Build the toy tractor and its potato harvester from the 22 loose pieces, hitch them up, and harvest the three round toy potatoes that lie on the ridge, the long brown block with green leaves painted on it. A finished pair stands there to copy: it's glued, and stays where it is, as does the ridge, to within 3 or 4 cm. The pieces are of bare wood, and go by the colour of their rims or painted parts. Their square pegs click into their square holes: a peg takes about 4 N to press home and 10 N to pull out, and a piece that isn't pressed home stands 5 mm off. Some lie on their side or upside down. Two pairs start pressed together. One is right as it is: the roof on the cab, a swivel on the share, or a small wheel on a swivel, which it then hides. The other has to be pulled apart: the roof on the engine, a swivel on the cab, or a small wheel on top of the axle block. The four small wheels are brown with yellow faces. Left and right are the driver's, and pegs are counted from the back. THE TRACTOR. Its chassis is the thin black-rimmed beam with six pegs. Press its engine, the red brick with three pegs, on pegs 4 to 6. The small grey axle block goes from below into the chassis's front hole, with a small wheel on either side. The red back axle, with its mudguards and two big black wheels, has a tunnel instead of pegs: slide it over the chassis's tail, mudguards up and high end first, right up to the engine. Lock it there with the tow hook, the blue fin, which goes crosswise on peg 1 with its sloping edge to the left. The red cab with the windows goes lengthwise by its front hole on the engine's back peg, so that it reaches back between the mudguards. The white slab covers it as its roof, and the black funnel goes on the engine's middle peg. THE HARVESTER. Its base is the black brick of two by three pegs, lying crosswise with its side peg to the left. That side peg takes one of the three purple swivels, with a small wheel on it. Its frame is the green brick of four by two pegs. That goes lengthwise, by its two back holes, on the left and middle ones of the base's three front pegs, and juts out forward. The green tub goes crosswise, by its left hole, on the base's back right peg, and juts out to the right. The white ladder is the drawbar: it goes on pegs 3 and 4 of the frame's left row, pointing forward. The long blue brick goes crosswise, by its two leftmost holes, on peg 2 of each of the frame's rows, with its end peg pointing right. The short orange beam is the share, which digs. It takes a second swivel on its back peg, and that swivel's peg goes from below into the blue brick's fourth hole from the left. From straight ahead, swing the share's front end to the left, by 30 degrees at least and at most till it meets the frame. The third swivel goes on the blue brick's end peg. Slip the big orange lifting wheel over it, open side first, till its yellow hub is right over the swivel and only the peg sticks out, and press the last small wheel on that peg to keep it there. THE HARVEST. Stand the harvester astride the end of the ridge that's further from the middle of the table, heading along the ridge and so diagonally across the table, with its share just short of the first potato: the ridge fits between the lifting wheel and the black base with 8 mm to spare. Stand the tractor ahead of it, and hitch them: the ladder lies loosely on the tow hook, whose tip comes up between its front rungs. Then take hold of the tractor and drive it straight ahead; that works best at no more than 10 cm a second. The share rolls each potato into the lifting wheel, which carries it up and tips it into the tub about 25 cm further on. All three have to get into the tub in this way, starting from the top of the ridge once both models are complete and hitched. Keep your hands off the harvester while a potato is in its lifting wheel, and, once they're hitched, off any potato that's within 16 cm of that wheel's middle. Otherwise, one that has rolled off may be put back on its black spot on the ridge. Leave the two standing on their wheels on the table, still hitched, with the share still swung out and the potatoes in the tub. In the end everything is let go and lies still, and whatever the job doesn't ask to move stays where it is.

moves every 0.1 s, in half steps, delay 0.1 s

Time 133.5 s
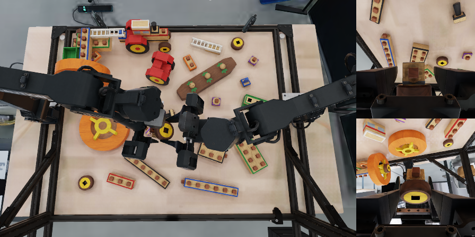C579 R488642267413549507485487402051 L485649267545587480518513597050

L500500500500500500460
L500500500500500500469
L500502500500500500469
L501500502500498500469
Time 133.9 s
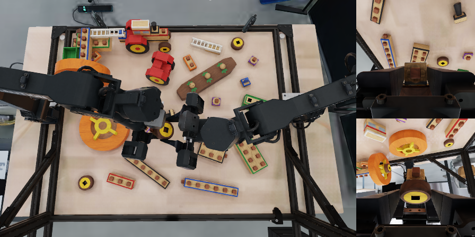C579 R488642267413549508484488402051 L485649267545587480519513597031

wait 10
R502496499 L498504499
R504492499 L496506499
R504490499 L494510500
R504488499 L492510500
R505490497 L490512499
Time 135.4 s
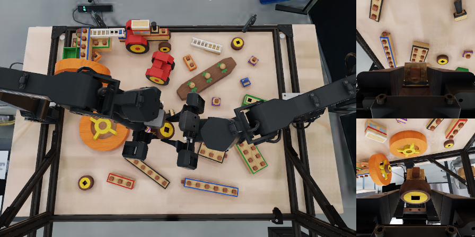C579 R488642267414550508484488402051 L485649267548586480518513597031

R506486500 L490514499
R507484498 L490516499
R507484498 L488518499
R504488499 L487514500
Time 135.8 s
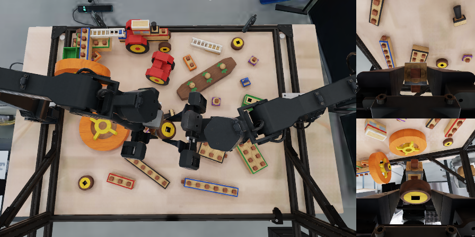C579 R489639267413549507485488402051 L483652267545587480518513598031

R505494504 L497504497
R506492500 L494506498
R504492501 L492506498
R504496501 L494504498
